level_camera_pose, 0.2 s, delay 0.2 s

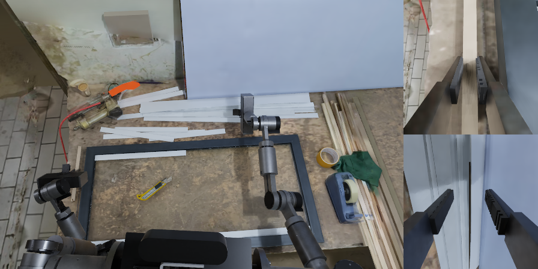R 193 1148 733, -1 73 69, -3 -69 73, 36. L -539 1203 441, -4 81 58, 100 1 6, 13. Camera 1221, 0 89 46, 100 0 0
R548787433499573569497431573036 L365801360496581558600501506013

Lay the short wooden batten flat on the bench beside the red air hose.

L365801360496581558600501507000
